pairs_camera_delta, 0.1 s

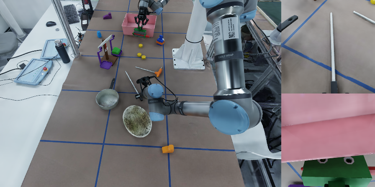R -5 -609 1537, -18 95 27, 95 23 -20, 29. L 9 8 1149, -23 8 97, 91 -33 25, 32. Camera 1015, 0 -59 -81

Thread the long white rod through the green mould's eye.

R: position x=+0 y=+0 z=+0 rotation rx=+0.1 ry=+0.0 rz=+0.0 grip=-29 | L: position x=-3 y=+3 z=+21 rotation rx=+0.0 ry=+0.0 rz=-0.1
